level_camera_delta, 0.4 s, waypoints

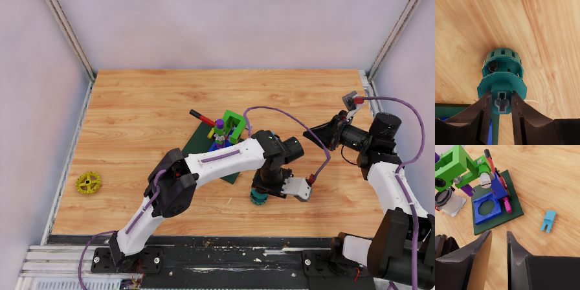R 252 739 490, -77 17 61, 62 41 67, 19. L 125 873 371, 21 97 -10, -43 0 -91, 22. Camera 954, -2 86 52, 100 2 0

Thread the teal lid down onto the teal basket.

R500500500500500499499 L500502500500501501487
